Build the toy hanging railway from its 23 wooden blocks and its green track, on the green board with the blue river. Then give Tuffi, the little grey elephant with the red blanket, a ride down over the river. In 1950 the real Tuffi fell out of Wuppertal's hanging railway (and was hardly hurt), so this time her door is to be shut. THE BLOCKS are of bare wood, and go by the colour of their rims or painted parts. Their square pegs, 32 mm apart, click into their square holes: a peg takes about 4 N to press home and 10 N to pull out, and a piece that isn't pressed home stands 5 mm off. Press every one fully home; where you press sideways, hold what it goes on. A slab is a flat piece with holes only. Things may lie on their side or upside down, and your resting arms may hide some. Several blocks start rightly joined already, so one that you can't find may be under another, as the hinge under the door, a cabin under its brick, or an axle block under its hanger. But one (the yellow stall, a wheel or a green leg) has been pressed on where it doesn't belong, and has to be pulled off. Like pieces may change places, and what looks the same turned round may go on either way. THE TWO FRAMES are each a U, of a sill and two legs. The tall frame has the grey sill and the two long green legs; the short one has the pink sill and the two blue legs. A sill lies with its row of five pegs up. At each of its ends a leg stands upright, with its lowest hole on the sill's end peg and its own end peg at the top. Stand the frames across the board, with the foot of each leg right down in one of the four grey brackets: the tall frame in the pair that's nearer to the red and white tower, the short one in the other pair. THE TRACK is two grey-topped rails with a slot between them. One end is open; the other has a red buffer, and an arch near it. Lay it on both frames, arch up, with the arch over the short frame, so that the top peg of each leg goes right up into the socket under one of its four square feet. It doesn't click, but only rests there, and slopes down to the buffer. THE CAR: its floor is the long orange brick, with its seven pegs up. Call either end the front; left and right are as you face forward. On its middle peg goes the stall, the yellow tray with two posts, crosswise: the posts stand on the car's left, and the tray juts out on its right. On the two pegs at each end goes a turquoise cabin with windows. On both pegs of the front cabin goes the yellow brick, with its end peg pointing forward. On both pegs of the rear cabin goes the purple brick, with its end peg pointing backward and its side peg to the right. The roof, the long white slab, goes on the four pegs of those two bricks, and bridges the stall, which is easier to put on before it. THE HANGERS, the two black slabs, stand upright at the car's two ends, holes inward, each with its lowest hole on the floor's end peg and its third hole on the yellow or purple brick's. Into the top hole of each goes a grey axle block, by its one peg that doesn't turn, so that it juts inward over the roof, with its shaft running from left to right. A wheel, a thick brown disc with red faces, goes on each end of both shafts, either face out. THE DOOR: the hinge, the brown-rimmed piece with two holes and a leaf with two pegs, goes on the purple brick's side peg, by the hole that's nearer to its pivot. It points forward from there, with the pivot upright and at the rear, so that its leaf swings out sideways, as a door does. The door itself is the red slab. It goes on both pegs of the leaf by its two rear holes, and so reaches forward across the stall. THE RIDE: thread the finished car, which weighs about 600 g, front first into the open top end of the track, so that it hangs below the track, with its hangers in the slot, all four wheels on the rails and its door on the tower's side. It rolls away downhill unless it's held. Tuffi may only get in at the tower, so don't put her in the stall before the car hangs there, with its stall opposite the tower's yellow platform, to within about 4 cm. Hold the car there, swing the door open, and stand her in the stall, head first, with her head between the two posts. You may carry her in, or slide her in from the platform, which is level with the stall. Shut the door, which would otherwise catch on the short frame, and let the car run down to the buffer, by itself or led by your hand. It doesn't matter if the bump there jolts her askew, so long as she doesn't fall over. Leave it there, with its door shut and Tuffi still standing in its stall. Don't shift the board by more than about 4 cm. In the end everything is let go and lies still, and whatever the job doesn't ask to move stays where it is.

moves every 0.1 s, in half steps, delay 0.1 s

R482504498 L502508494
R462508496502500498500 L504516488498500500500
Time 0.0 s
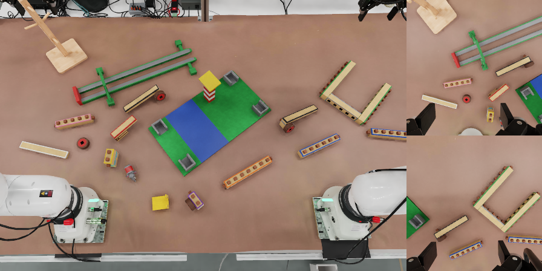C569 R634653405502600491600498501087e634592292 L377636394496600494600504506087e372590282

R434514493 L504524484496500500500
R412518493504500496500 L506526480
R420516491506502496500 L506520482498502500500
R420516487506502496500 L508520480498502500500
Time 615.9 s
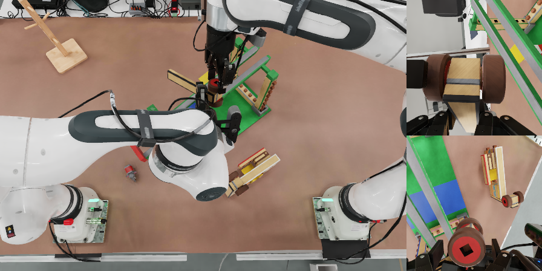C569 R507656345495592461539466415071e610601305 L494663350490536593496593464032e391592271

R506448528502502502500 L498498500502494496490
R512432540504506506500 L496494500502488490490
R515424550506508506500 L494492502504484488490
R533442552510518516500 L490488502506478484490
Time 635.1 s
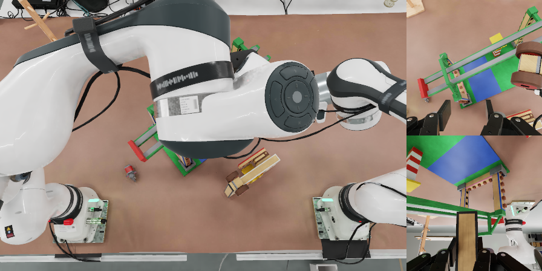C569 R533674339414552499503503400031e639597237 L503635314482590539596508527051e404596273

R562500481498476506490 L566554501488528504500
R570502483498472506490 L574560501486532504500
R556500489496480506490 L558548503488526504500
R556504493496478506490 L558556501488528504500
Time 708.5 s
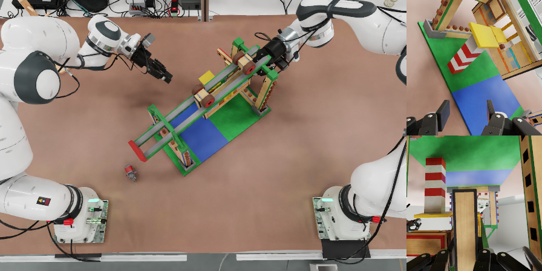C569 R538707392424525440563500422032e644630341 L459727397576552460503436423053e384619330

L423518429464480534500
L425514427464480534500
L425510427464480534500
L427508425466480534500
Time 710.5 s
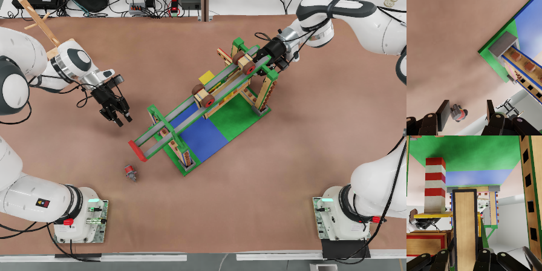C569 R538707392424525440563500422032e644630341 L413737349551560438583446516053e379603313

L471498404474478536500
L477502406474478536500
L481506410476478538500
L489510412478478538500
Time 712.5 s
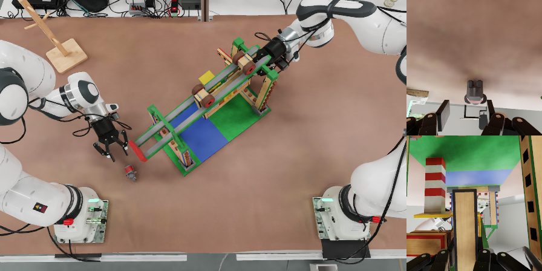C569 R538707392424525440563500422032e644630341 L410745314538556427588502547053e382600308

L514508492504494498500
L514508492506494498500
L514508492504494498500
L512506492504496498500
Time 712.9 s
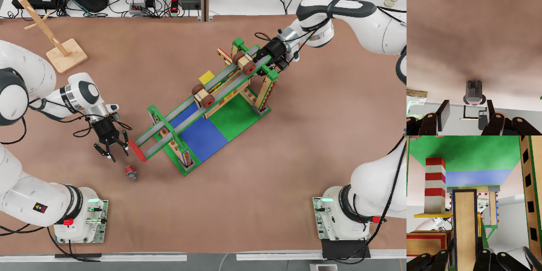C569 R538707392424525440563500422032e644630341 L411746314539556427588502548053e382600308

L508502494
L504500498
hold
L500496502
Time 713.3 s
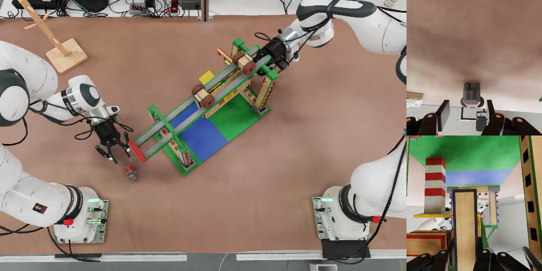C569 R538707392424525440563500422032e644630341 L412747313540557428587501550053e383600308

L500494502
L500494502
L500494502
L498496500
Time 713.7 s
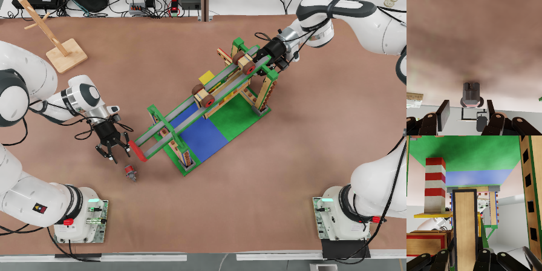C569 R538707392424525440563500422032e644630341 L412747313540557429587500549053e383600308

hold
hold
hold
hold
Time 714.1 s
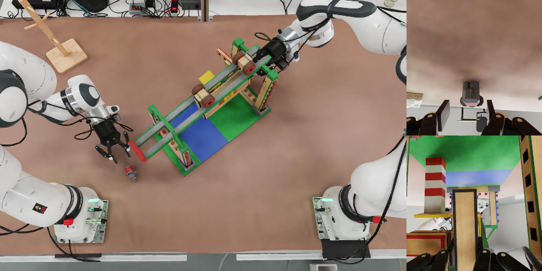C569 R538707392424525440563500422032e644630341 L412746313540557429587500549053e383600307

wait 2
L502504498
L504508494
L508510492500502500500
L512514490
L514518486
L516522482
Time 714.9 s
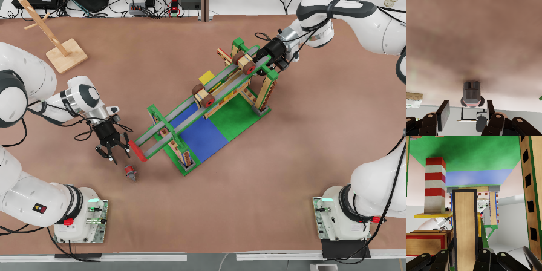C569 R538707392424525440563500422032e644630341 L412747312541557429587500550053e383600307

L518524478
L518526476
L516526478
L516528478
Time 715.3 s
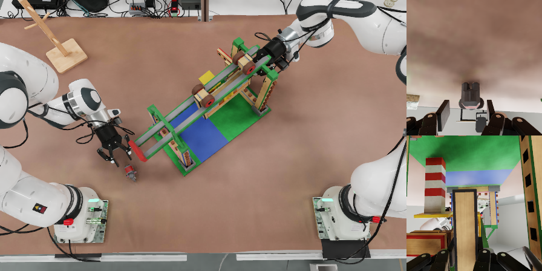C569 R538707392424525440563500422032e644630341 L414748310541557429587499550053e383600307

L514528480
L514528482
L512526484
L512526486
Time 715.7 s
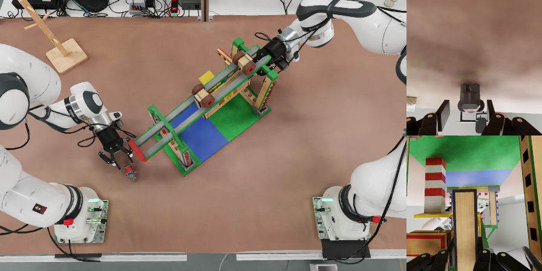C569 R538707392424525440563500422032e644630341 L415750307541558430587499550053e384600307

L510524488
L510522490
L508522492498504502488
L508520494498504502488
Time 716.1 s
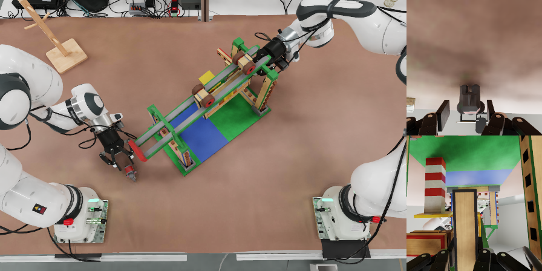C569 R538707392424525440563500422032e644630341 L416750306541558429587499550053e385600307

L508520494498504502488
L506518494
L506518494
L506516496
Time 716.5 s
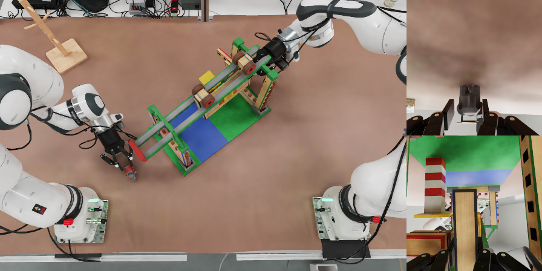C569 R538707392424525440563500422032e644630341 L416751306540558429587499549041e385601308

L506512500
L504508504
L502502508
L502500508
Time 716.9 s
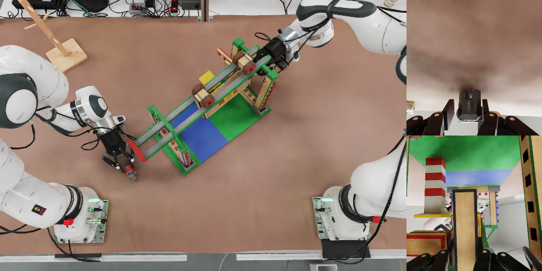C569 R538707392424525440563500422032e644630341 L417753305539558428588501548041e387602309

L500496504500500498493
L500496500500500498493
L500494498500500498493
L498494498
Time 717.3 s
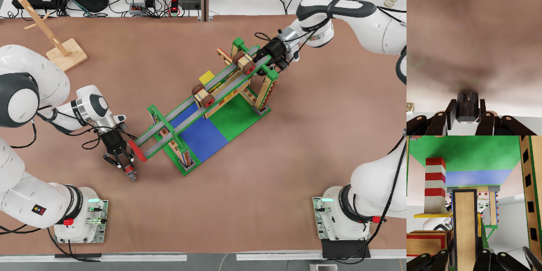C569 R538707392424525440563500422032e644630341 L417754306539558428588500548035e387602310

L498494498
L498494498
L498494498
L498494498
L498496498
L498496500
L498496500500498500492
L498496500500498500492
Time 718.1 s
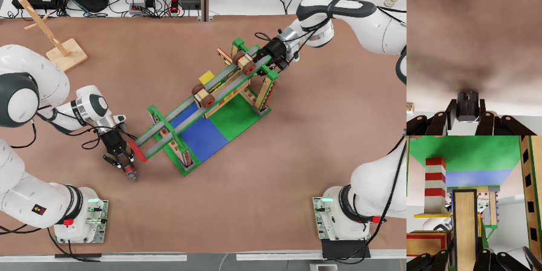C569 R538707392424525440563500422032e644630341 L417753306539557428588500548034e387602310

L500498498500500500492
L500498498
hold
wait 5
L500498500500500502469
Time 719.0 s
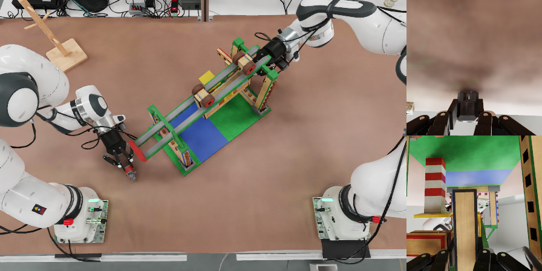C569 R538707392424525440563500422032e644630341 L417753306540557428588500548030e387602310

hold
hold
hold
hold
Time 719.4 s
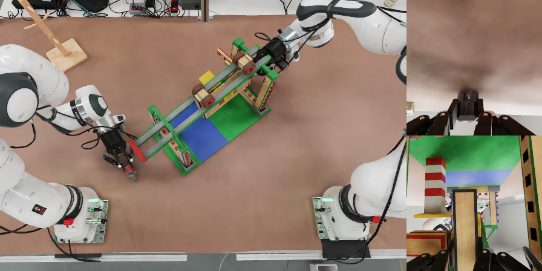C569 R538707392424525440563500422032e644630341 L417753306540557428588500548030e387602310

hold
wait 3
L498498500
L498496500
L498488500
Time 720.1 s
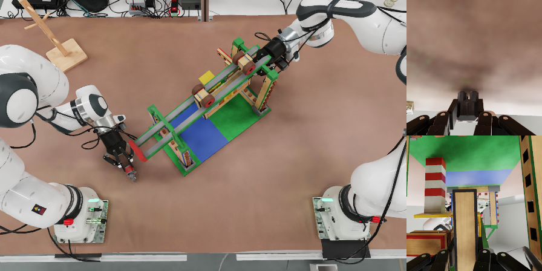C569 R538707392424525440563500422032e644630341 L417753306539557428588500548030e387602309

L498480500
L498472500
L496466500
L492468498
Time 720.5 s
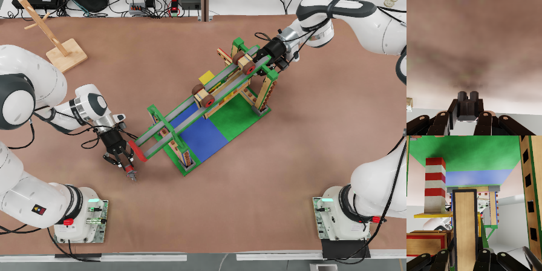C569 R538707392424525440563500422032e644630341 L418750306540557428587500549030e386600307

L490470498
L490480498
L490490498
L490496498
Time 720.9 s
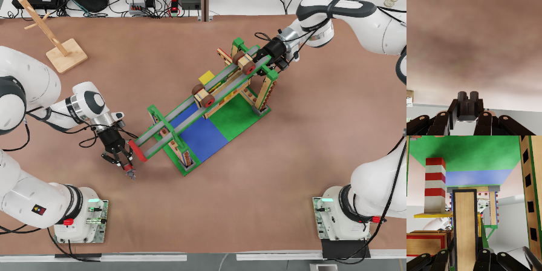C569 R538707392424525440563500422032e644630341 L418747306541557429587500549030e384599304

L490500498
L490500498
L490500500
L494500500
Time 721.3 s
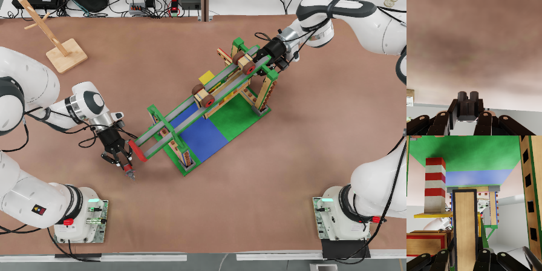C569 R538707392424525440563500422032e644630341 L417746306540557429587500549030e384598303

hold
hold
hold
hold
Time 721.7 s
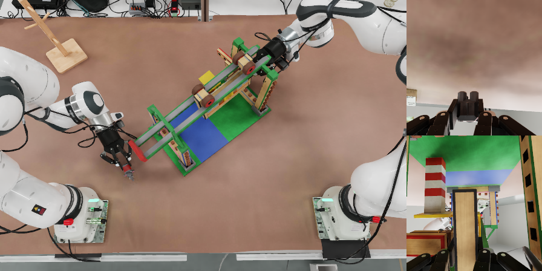C569 R538707392424525440563500422032e644630341 L417746305539557428588501548030e384598303

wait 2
L500488514
L498476526
L491466552504498498490
L485458572506498498490
L479456586508496498490
L475456592508496498490
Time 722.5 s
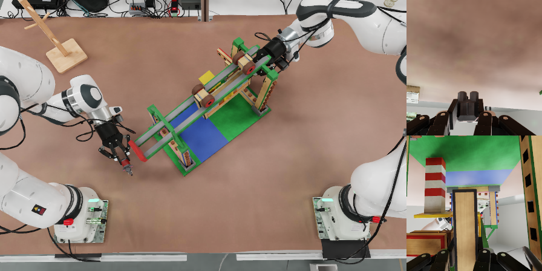C569 R538707392424525440563500422032e644630341 L415742312539558429588500548030e382597302

L477464584508496498490
L477466584506496498490
L477468586506496498490
L479470586506496500490
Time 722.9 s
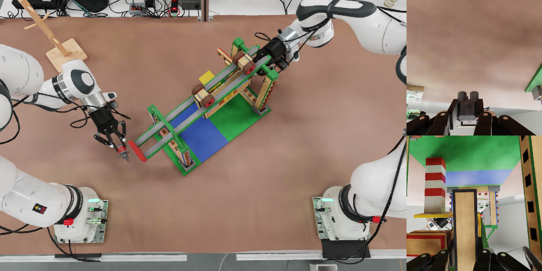C569 R538707392424525440563500422032e644630341 L412736324540561432587498549030e379596300

L483470590506496498490
L485470594506496498490
L489472590504496498490
L495476594504496498490
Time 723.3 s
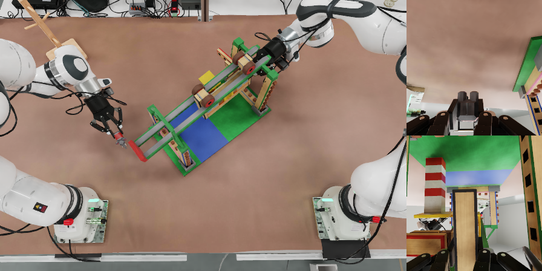C569 R538707392424525440563500422032e644630341 L410730336542564435586495551030e378596301

L499478596
L503486594500498496490
L513490596
L521494598498498494490
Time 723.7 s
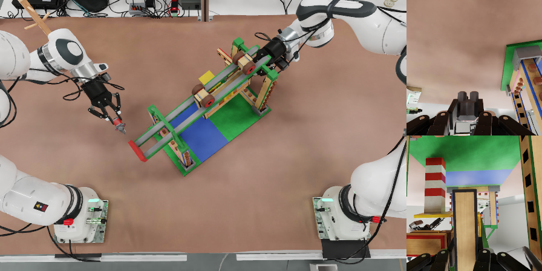C569 R538707392424525440563500422032e644630341 L409723349544566439585493553030e377597302

L527496596498498494490
L539496598496496492490
L553496599496494490490
L561496597496494488490
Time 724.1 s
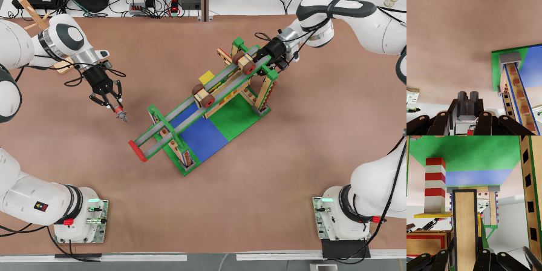C569 R538707392424525440563500422032e644630341 L411718360544566439585493552030e379600308

L569498595494494486490
L575498593494494486490
L575500591492494486490
L581502589492494486490
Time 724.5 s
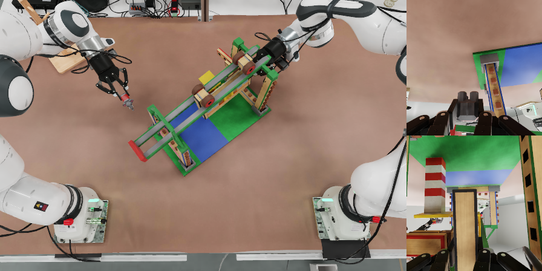C569 R538707392424525440563500422032e644630341 L418714371546565440584491554030e382604314

L587502587492494484490
L587504585492496484490
L591506581490496484490
L595506579490496484490
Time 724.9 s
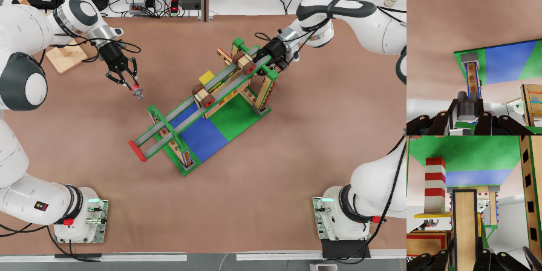C569 R538707392424525440563500422032e644630341 L428711381549562439583490555030e384610320

L595508575490496484490
L599510573490496484490
L601508569488496484490
L599508567488496484490
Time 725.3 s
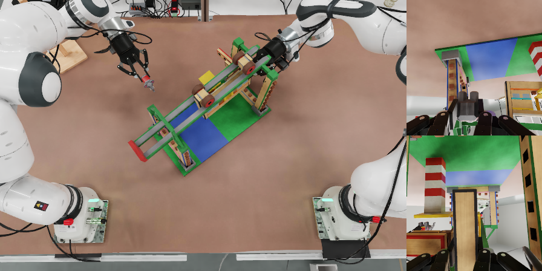C569 R538707392424525440563500422032e644630341 L439709389551559438582489556030e387617327

L601510565490496484490
L605510563490496484490
L603512559490496484490
L607512555490496484490
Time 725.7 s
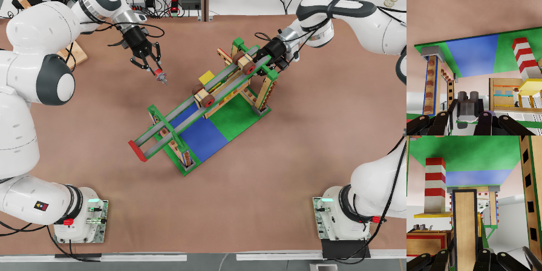C569 R538707392424525440563500422032e644630341 L452707395553556436581489557030e390625333

L609512553490496484490
L608514549492496484490
L610514541494496486490
L614516533496496486490
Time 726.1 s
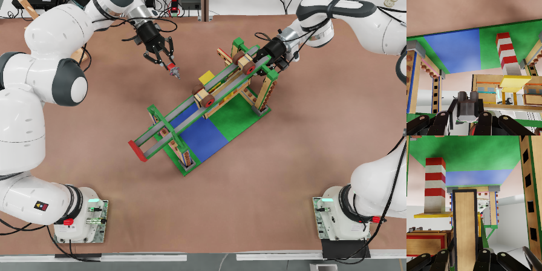C569 R538707392424525440563500422032e644630341 L465706400554554435580489559030e393635338

L612516527496496486490
L614516517498496488490
L614520509502496490490
L604522507502494490490
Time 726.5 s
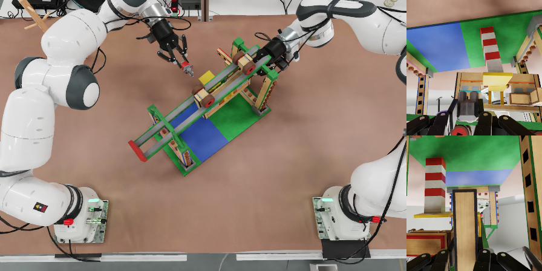C569 R538707392424525440563500422032e644630341 L479705401554554436580489559030e398643340

L602524499504492490490
L594526495504492490490
L584526493502492490490
L570528487500492490490
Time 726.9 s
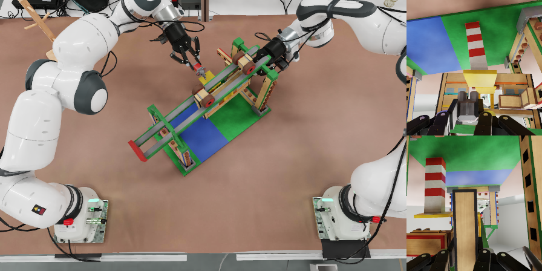C569 R538707392424525440563500422032e644630341 L491706400554557438580488558030e403645339

L556528487498492490490e506494496
L546528486496492488490
L534524486496492490490
L520522490496494492490
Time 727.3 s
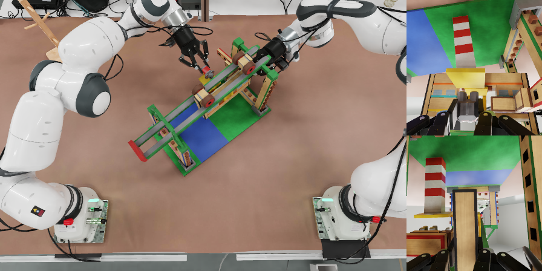C569 R538707392424525440563500422032e644630341 L499708397555557440579486559030e406645337

L514520490496496494490
L514522490498496494490
L518524490498496494490
L520528488498496494490
